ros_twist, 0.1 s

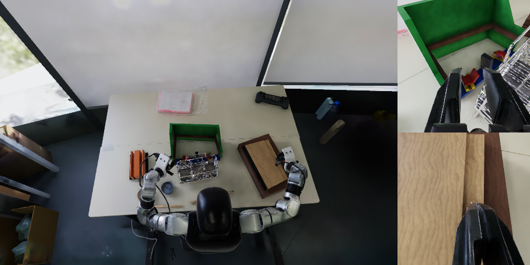R 327 -367 104, 70 24 -67, 30 -95 -3, 0. L 312 172 184, 75 -52 -40, -57 -82 0, 22. Camera -99 42 1175, 49 0 -87, -3 -100 -2

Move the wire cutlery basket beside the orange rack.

right_twist: {linear: {x: 0.000, y: 0.000, z: 0.000}, angular: {x: 0.00, y: 0.00, z: 0.00}}
right_gripper: {position: 0.000}
left_twist: {linear: {x: -0.016, y: -0.064, z: -0.014}, angular: {x: -0.11, y: -0.09, z: -0.20}}
left_gripper: {position: 0.022}
